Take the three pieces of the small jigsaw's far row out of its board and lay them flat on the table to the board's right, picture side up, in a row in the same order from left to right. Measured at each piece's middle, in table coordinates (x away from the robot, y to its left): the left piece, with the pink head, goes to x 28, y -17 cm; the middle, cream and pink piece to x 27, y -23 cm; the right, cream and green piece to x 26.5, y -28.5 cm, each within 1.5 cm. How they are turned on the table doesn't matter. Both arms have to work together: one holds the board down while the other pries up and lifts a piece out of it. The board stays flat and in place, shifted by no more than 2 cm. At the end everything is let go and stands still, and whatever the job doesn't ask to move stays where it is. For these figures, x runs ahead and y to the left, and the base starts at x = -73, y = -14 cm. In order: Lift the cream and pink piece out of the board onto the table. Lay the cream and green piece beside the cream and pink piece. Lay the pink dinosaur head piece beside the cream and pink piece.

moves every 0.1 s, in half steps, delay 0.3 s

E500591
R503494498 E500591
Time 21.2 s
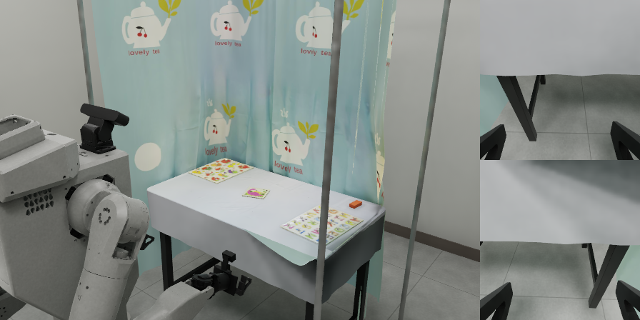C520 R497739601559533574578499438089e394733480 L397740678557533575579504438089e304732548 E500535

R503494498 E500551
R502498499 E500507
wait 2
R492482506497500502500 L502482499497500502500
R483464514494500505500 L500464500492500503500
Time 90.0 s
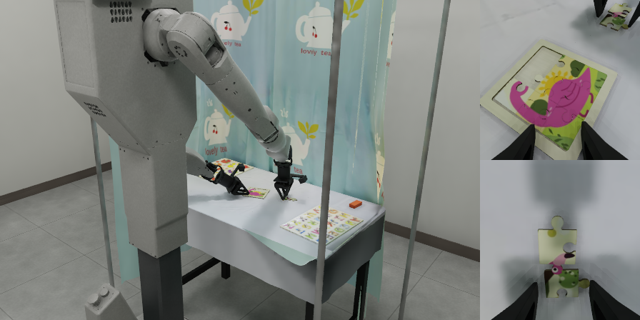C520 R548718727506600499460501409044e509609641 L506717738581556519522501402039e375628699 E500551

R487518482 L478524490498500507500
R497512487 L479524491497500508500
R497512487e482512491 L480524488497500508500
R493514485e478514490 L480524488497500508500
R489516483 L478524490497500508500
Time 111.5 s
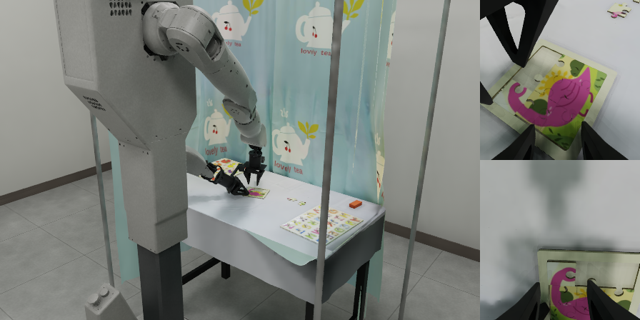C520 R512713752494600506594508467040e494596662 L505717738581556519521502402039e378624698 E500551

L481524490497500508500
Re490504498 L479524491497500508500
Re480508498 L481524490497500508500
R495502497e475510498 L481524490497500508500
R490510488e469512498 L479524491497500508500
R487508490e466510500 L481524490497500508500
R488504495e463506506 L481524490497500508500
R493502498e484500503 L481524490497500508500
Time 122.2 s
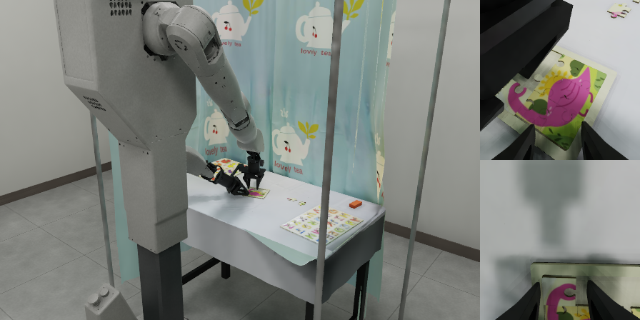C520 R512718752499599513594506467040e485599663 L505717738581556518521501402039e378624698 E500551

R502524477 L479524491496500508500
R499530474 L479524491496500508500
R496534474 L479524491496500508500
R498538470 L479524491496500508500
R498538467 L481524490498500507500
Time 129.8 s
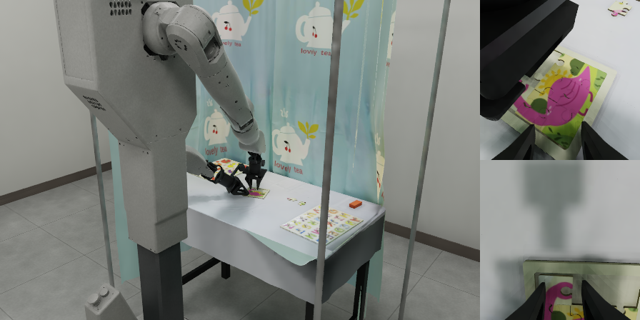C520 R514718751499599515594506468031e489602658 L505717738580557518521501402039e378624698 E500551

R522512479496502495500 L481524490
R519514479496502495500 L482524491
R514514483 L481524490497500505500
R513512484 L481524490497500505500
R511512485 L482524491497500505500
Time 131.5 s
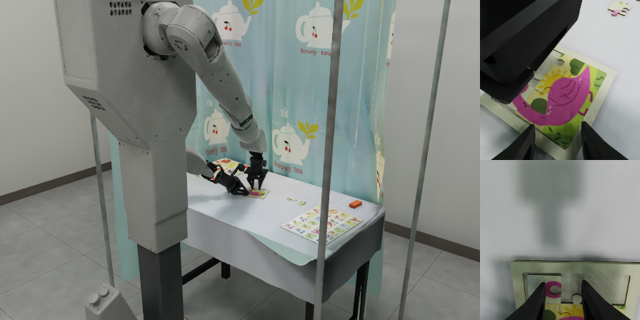C520 R516718750500599513594504467031e488599661 L505717738580557518521501402039e378624698 E500551

R525514484 L481524490
R530512483498500494500 L482524491
R534512481498500494500 L482524491
R533512483498500491500 L482524491
R533512483497502490500 L482524491
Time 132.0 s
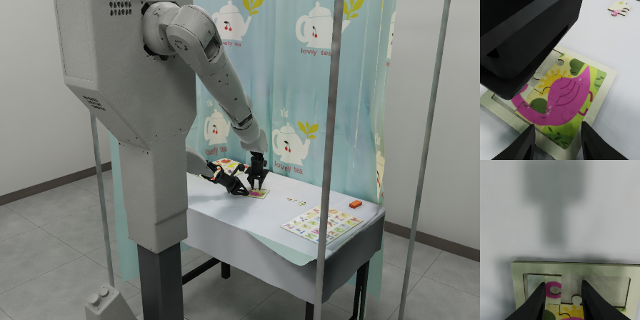C520 R516719750498599514594507467031e487599662 L505717738580557518521501402039e378624698 E500551

R531512481497502490500 L482524491
R531512481496500493500e512506492 L482524491
R528512481496500493500 L481524490
R528512481498502494500 L482524491
R526514478496502493500 L482524491
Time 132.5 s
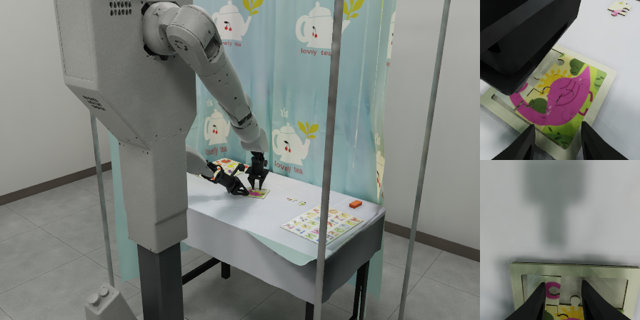C520 R517718751499599514594506468031e487598663 L505717738580557518521501402039e378624698 E500551

R524514479496502495500 L482524491
R524514479496502495500e500502500 L482524491
R526512481496502493500e503504497 L482524491
R526512481496502493500 L482524491
R523514478e502508496 L482524491
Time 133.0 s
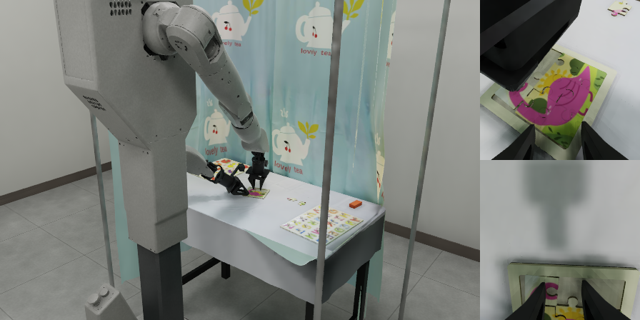C520 R517719751498599515595507468031e488598662 L505717738580557518521501402039e378624698 E500551

R523512481495502494500 L482524491
R517516480496502495500 L482524491
R511512485496500495500e500506497 L482524491
R510512487 L482524491
R511512485 L482524491
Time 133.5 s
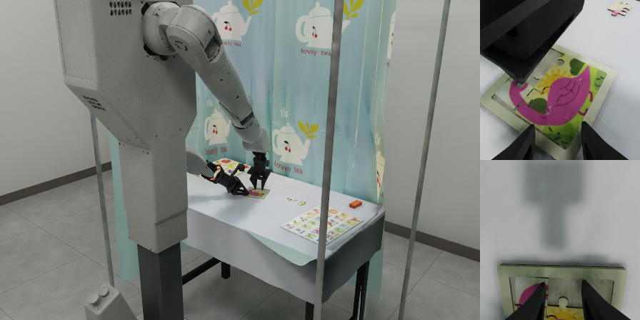C520 R519718750500599514594505467031e488598662 L505717738580557518521501402039e378624698 E500551

R510514484 L482524491
R510514484 L482524491
R510512484 L482524491
R503514485 L482524491
R497514484e517518477 L482524491
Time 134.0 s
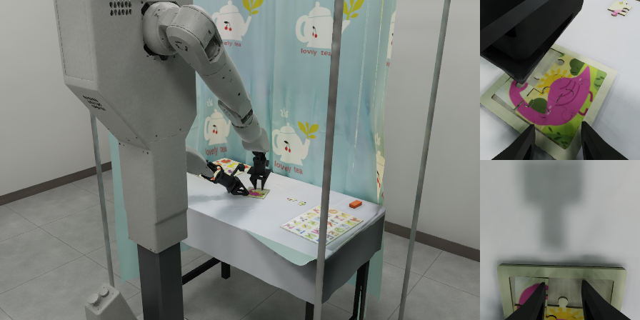C520 R519718750500599514595505468031e488598663 L505717738580557518521501402039e378624698 E500551

R495514485 L482524491
R488514486 L482524491
R483514486 L482524491
R481514487 L482524491
R483516486 L482524491
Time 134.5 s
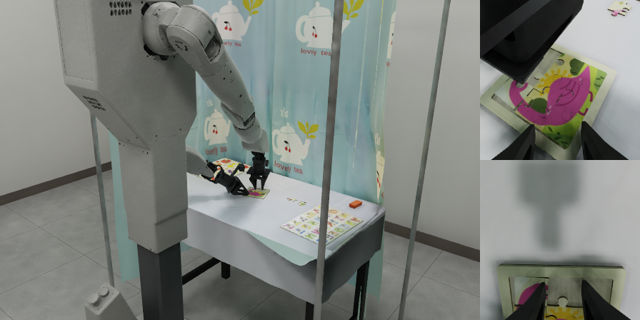C520 R519718750502599514595502468031e490599660 L505717738580557518521501402039e378624698 E500551

R484514487 L482524491
R484514487 L482524491
R484514487 L482524491
R484514487 L482524491
R484514487 L482524491
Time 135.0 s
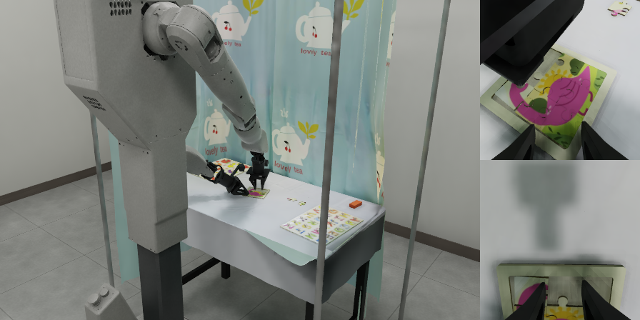C520 R519718750504599514595501468031e492600658 L505717738580557518521501402039e378624698 E500551

R484514487 L482524491
R484514487 L482524491
R484514487 L482524491
R485514489 L482524491
R485514489 L482524491
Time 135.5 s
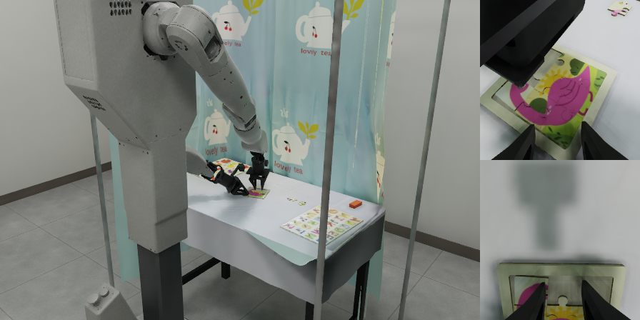C520 R519718750504599514595501468031e492601658 L505717738580557518521501402039e378624698 E500551

R487514490 L482524491
R488516495500500503500 L482524491
R487514498501500502500 L482524491
R487514500503500500500 L482524491
R487514500 L482524491
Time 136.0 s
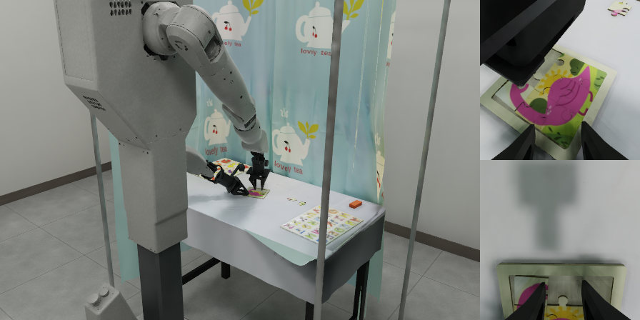C520 R519718750503599514594502467031e491600659 L505717738580557518521501402039e378624698 E500551

R487514500 L482524491
R489514499 L482524491
R487514498 L482524491
R486514499 L482524491
R486514499 L482524491
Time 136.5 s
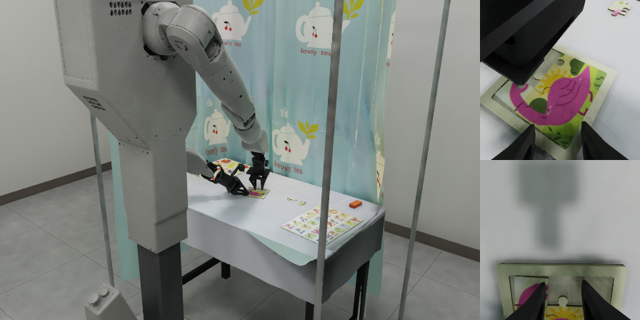C520 R519718750503599513594502467031e491600660 L505717738580557518521501402039e378624698 E500551

R486514499 L482524491
R487514498 L482524491
R487514498 L482524491
R486514499 L482524491
R488512502 L482524491
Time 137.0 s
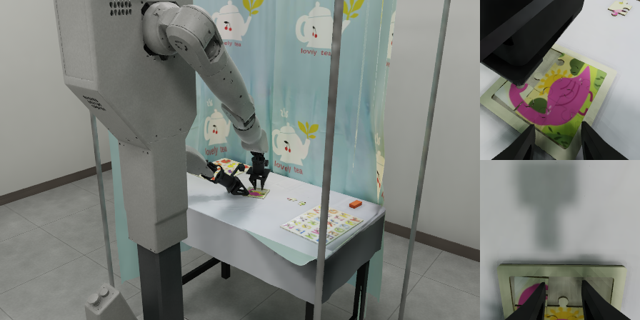C520 R519718750503599514594502467031e491600660 L505717738580557518521501402039e378624698 E500551

R491508505 L482524491
R495504507 L482524491
R493502511 L482524491
R489502512 L482524491
R497502508 L482524491
R492502509 L482524491
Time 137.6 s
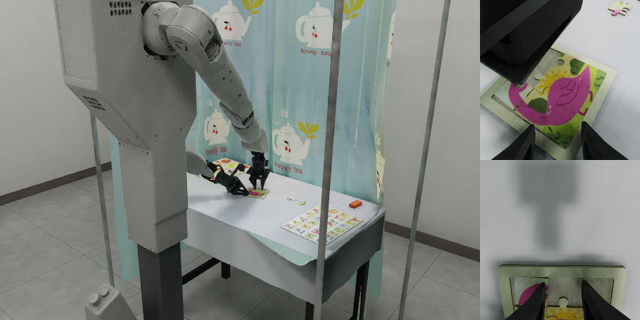C520 R519718750502599513594502467031e489599661 L505717738580557518521501402039e378624698 E500551

R491502511 L482524491
R494504508 L482524491
R491504511 L481524490
R494502508 L482524491
R495504507e506508492 L482524491
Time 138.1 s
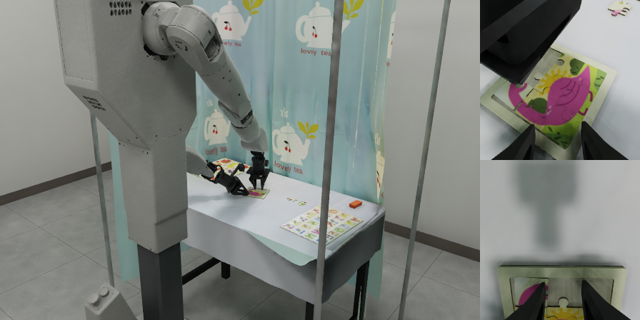C520 R519718750503599513594502467031e488598663 L505717738580557518521501402039e378624698 E500551

R495506504 L482524491
R494502508 L482524491
R491504508 L482524491
R495504504 L482524491
R491504508 L482524491
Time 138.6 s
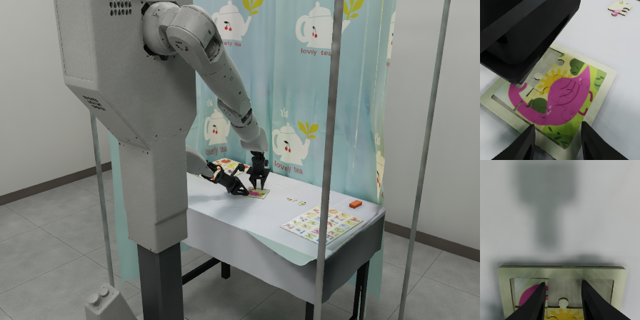C520 R519718751503599513595501467031e488598663 L505717738580557518521501402039e378624698 E500551

R494504505e496504501 L481524490
R494502508 L482524491
R491504508 L482524491
R491504508 L482524491
R492502506 L481524490
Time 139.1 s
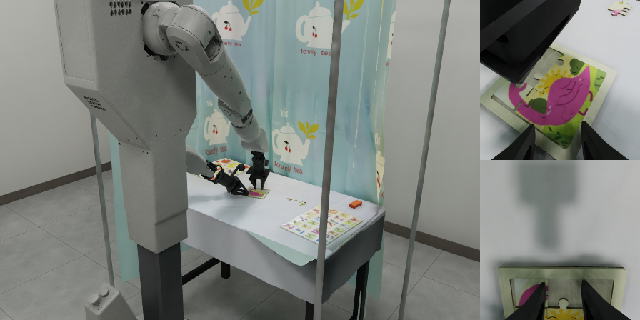C520 R519718751503599513595501467031e488598663 L505717738580557518521501402039e378624698 E500551

R492504506 L482524491
R497506503e499506498 L482524491
R495504504 L482524491
R497502505 L482524491
R490504506 L482524491
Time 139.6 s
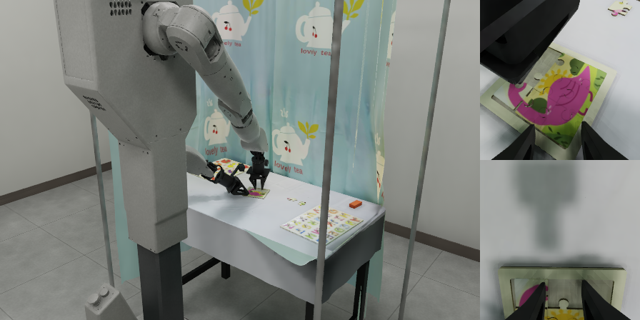C520 R519718751503599514594502467031e488598663 L505717738580557518521501402039e378624698 E500551

R491504505 L482524491
R490504506 L482524491
R498504501 L482524491
R504504502 L482524491
R509506498 L482524491
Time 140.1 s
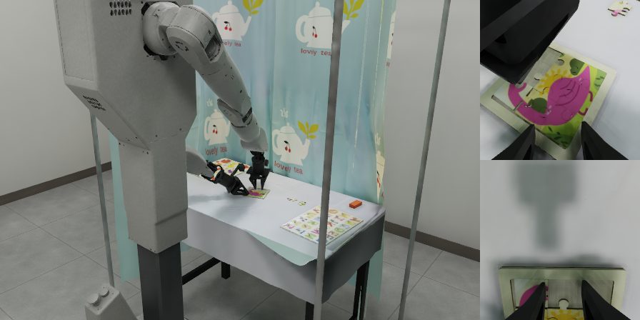C520 R519718751503599513595501467031e488598663 L505717738580557518521501402039e378624698 E500551

R510504499e504504499 L481524490
R513502500e510504494 L482524491
R516502497e512506492 L482524491
R519502497 L482524491
R523504493 L482524491
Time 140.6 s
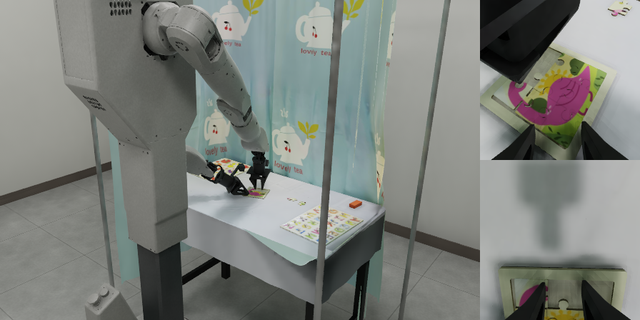C520 R519718751502599514595503468031e488597663 L505717738580557518521501402039e378624698 E500551

R523504493 L482524491
R522502495 L482524491
R517502496 L482524491
R512504498 L481524490
R510504499 L481524490
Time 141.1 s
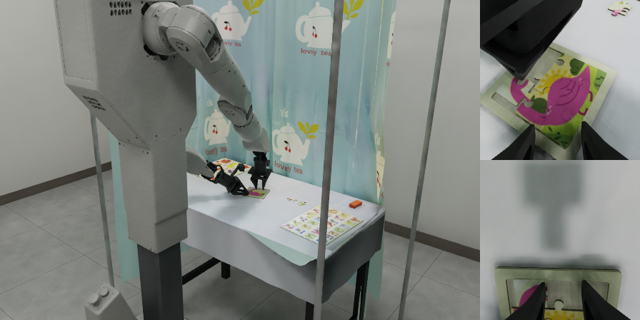C520 R521718751501599515594504467031e489597663 L505717738580557518521501402039e378624698 E500551

R510502497 L482524491
R509502498 L482524491
R509502498 L482524491
R510502499 L482524491
R510502499e496504501 L482524491
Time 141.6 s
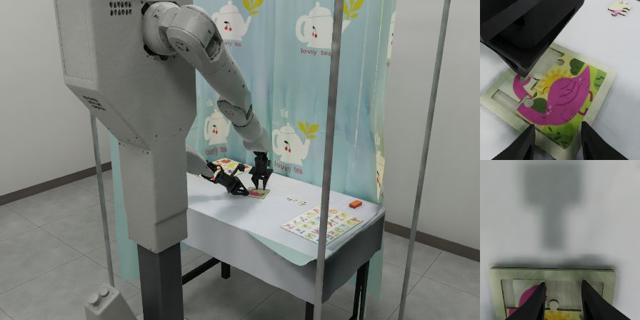C520 R521718750501599515594504467031e489597663 L505717738580557518521501402039e378624698 E500551

R507502499e493504504 L482524491
R503506497 L481524490
R493506501 L481524490
R490502506 L482524491
R491502505 L482524491
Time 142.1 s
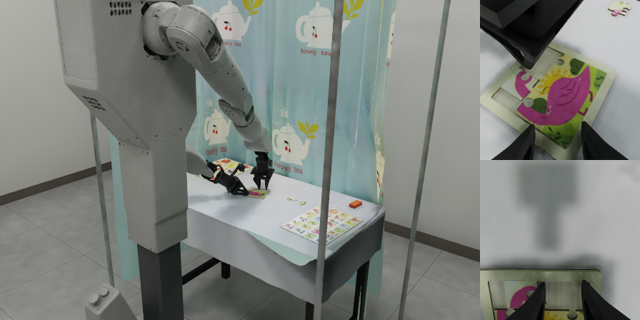C520 R524718749504599514595501467031e490597663 L505717738580557518521501402039e378624698 E500551

R492502506 L482524491
R493502504 L482524491
R493502504 L482524491
R494504502 L481524490
R500504500 L482524491
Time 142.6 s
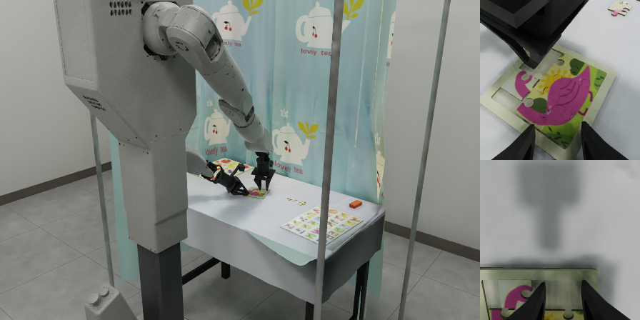C520 R525719749504599514594501467031e490597663 L505717738580557518521501402039e378624698 E500551

L482524491
R494494505 L482524491
R490482513 L482524491
R483484511501500502512 L482524491
R496490501500500497512 L481524490
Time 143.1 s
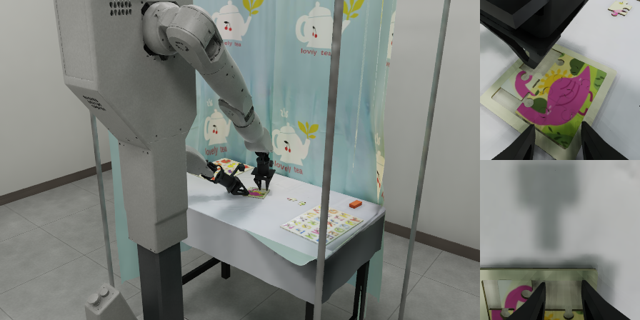C520 R524718749504599514594501467031e490598662 L505717738580557518521501402039e378624698 E500551

R490498498500500500508 L482524491
R490502495 L482524491
R493500501 L482524491
R491498505 L482524491
R488500505 L482524491
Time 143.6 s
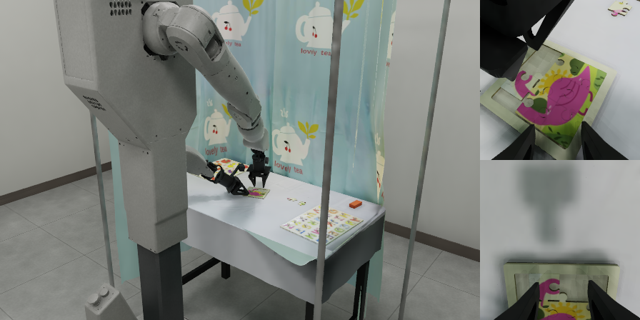C520 R519716751503599514595502467042e497600656 L505717738580557518521501402039e378624698 E500551

R488502505 L481524490
R488502502 L482524491
R494500502 L482524491
R498500504 L482524491
R504500502 L481524490
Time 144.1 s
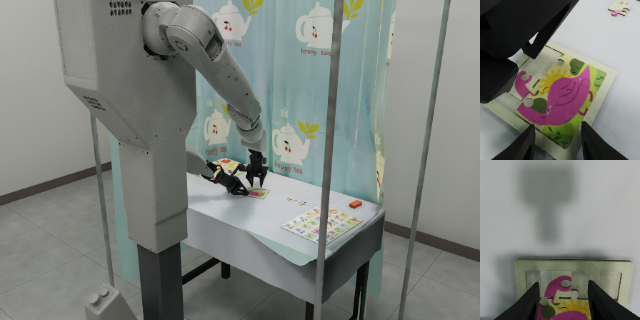C520 R516716751503599514594502467042e497601655 L505717738580557518521501402039e378624698 E500551

R505500503 L482524491
R507500502 L482524491
R505500503 L482524491
R504500502 L482524491
L482524491
L482524491
L482524491
R500510500 L482524491
R500518497 L482524491
R499520498 L482524491
R495516504 L482524491
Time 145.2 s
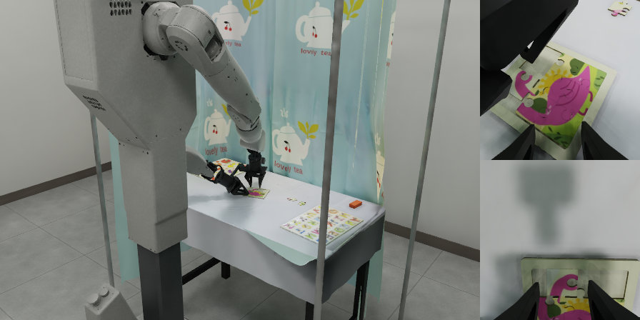C520 R515716751503599514594502467042e496601656 L505717738580557518521501402039e378624698 E500551

R494510505 L482524491
R495508504 L482524491
R499512493 L481524490
R500516487 L482524491
R501520483 L482524491
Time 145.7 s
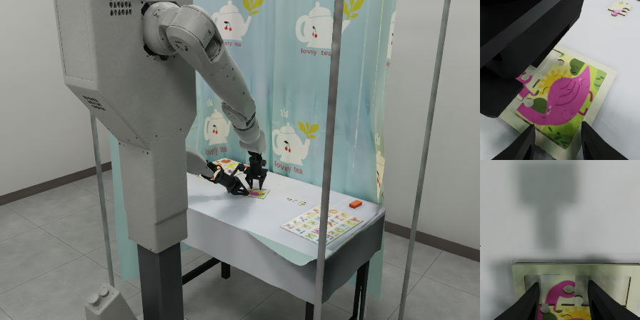C520 R516718751503599514594502466042e492600659 L505717738580557518521501402039e378624698 E500551

R501518483 L482524491
R500516487 L481524490
R498518486 L482524491
R495516488 L482524491
R500516487 L482524491
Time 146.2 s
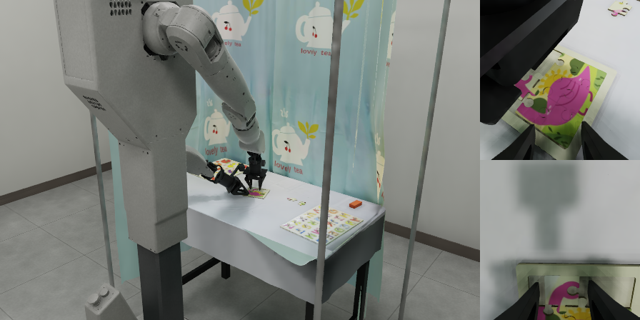C520 R515719751502599515594503467042e492600658 L505717738580557518521501402039e378624698 E500551

R500516487 L482524491
R500516487 L481524490
R500516487 L482524491
R500516487 L482524491
R500516487 L482524491
R500516487499500498494 L482524491
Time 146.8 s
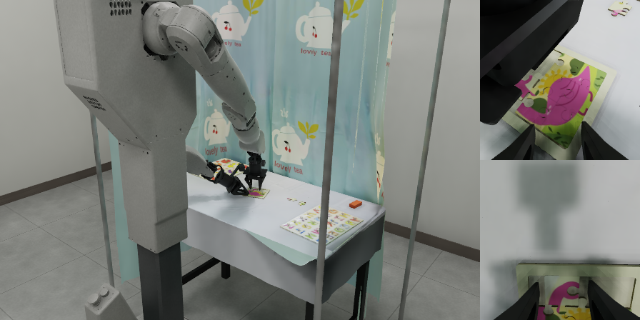C520 R515719751502599515594503467042e492600658 L505717738580557518521501402039e378624698 E500551

R500516487499500498494 L482524491
R497516487499500498495 L482524491
R497516487 L482524491
R498516486 L482524491
R498516486 L482524491
R498516486498500501493 L482524491
R498516486498500501493 L482524491
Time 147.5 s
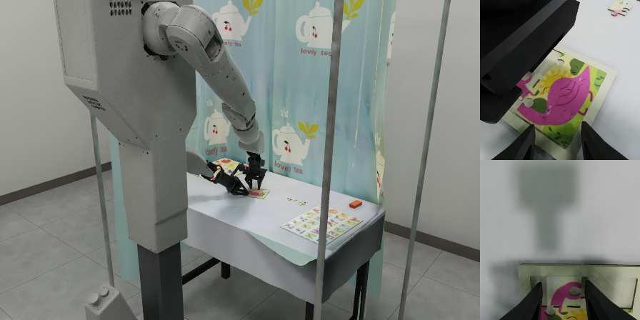C520 R515719751503599515594502467037e492600658 L505717738580557518521501402039e378624698 E500551

R501516486 L482524491
R503516485 L482524491
R503516485 L482524491
R503516485 L482524491
R503516485496500498494 L482524491
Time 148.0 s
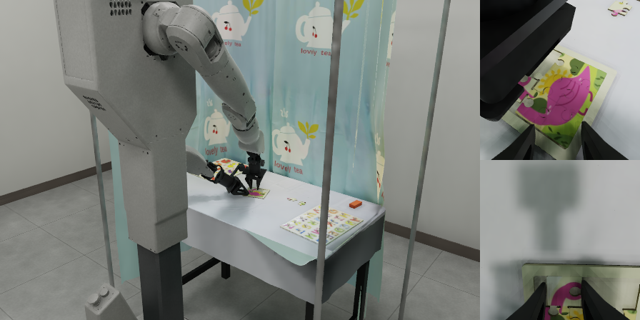C520 R514719752502599516594504467030e492600658 L505717738580557518521501402039e378624698 E500551

R503516485496500498494 L482524491
R503516485497500497495 L482524491
R503516485 L482524491
R504516483 L482524491
R503516485 L482524491
R504516483497500500507 L482524491
R504516483 L482524491
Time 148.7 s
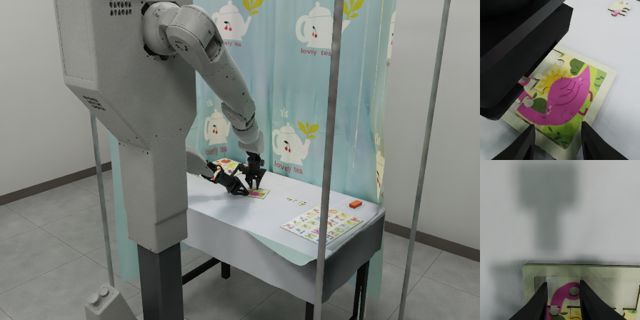C520 R514719752503599516595503468027e492600659 L505717738580557518521501402039e378624698 E500551

R505516485 L482524491
R504516486 L482524491
R503516485 L482524491
R503514485e505510490 L481524490
R503514485 L482524491
R505516485 L482524491
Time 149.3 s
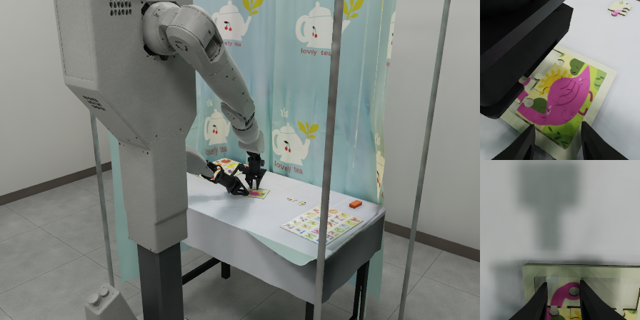C520 R514719752502599515594503467027e491600659 L505717738580557518521501402039e378624698 E500551

R505516485 L482524491
R504514486 L482524491
R503514485 L482524491
R504514486 L482524491
R504514486 L482524491
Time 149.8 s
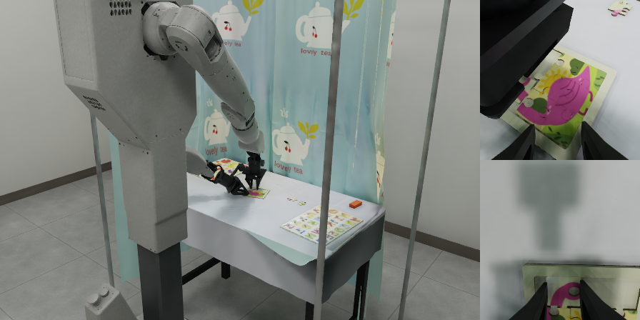C520 R514719752502599516595504468027e491600659 L505717738580557518521501402039e378624698 E500551

R504514486 L482524491
R503514485 L482524491
R505508490 L482524491
R503502497 L482524491
R503496500 L482524491
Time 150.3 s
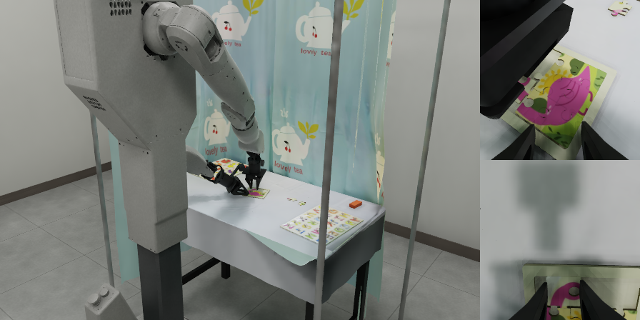C520 R514719752502599516595503468027e492600659 L505717738580557518521501402039e378624698 E500551

R503488503 L482524491
R507480502 L482524491
R507476502 L481524490
R504484502 L482524491
L482524491
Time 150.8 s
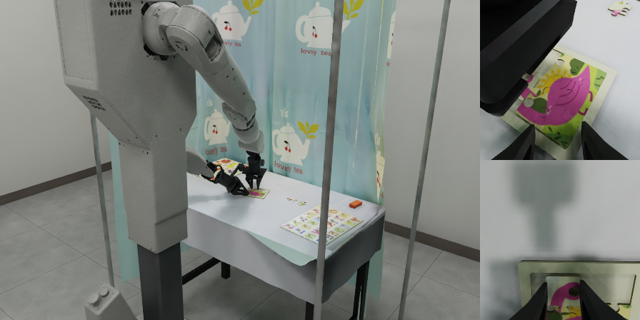C520 R515718751504599513595501468027e493600658 L505717738580557518521501402039e378624698 E500551

L482524491
R496502501 L482524491
R497502503 L482524491
L482524491
L482524491
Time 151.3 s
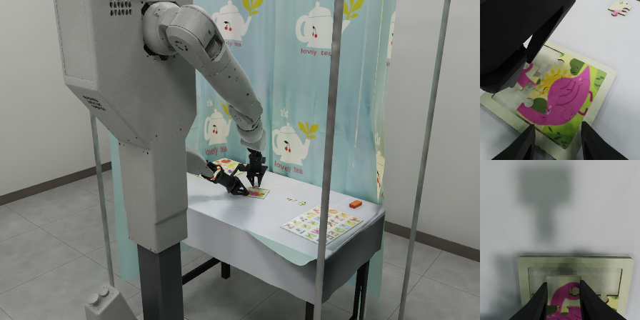C520 R516715751504599514595501467027e499601654 L505717738580557518521501402039e378624698 E500551

L482524491
R510488497501502502500 L482524491
R523476491 L482524491
R550482478503504500500 L488516492
R581496463 L493508495
R584506457497506497500 L496504495
R580504461 L502498496
R571502466500504500500e544488481 L507490499
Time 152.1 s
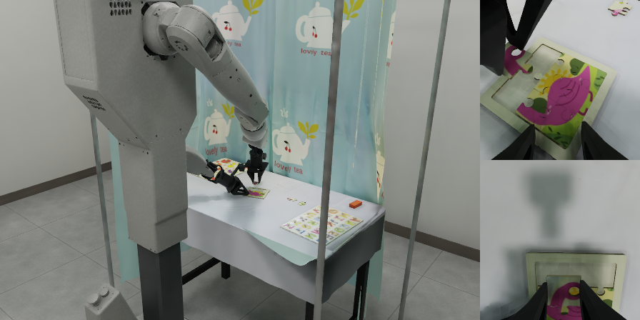C520 R518710751502599516594503467027e504601650 L505717738579558518522501402039e378624698 E500551

R566500473e542484485 L511486501
R570500480502504499500 L511478501
R580508477 L511470504
R573512475500504497500 L511468504
R548522480 L507454502
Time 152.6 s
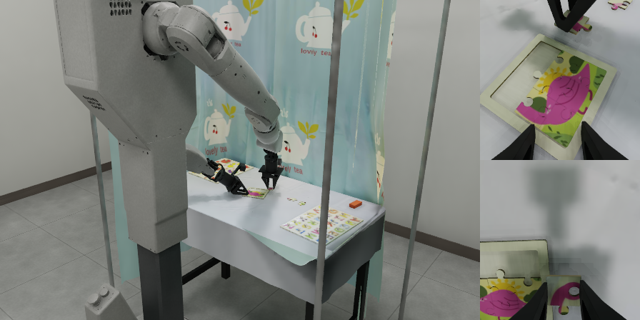C520 R534712740502599514593504463027e513600644 L505717737577562517521501402039e376623699 E500551

R525526489 L503444500
R513526497 L501442502500500494500
R497514508 L501462507
R489506515 L502468506
R496504511 L505466503
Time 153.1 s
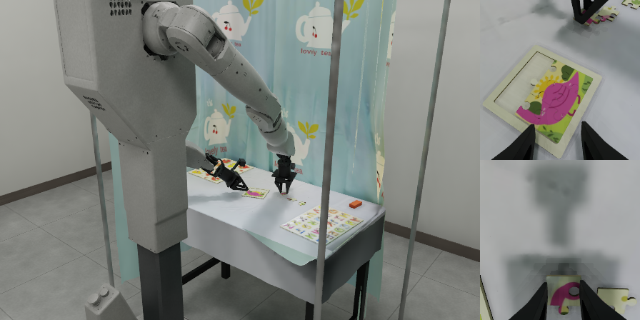C520 R548717734504599513591502460027e514599645 L504710735577562516520501402039e371623700 E500551

R504506505 L508462501500498494500
R507506499e500500506 L507466505500498494500
R504504502e501500504 L507470505
R505502506 L507472505
R504502507 L506470508
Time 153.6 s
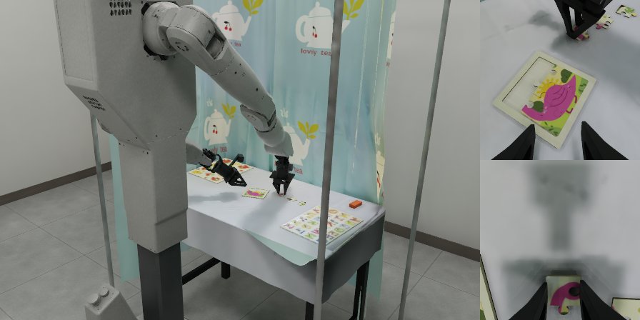C520 R546718736503599514592503461027e509599649 L502705735577562516520501402039e366622701 E500551

R500504506e494504505 L508470506
R498504504 L509476508e496504495
R501502504 L509482508
R501502504 L511486504
L514486501
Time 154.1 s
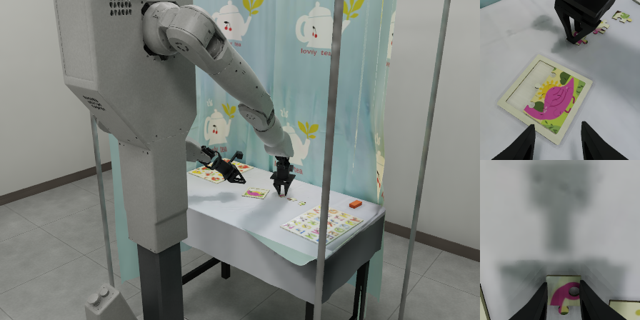C520 R546719736503599514592503461027e508598651 L501701735577562516520500402039e364621701 E500551

Re505506493 L515486503
Re505506493 L514486501
Re505506493 L513488502
Re505506493 L510492502
Re506506492 L504496505
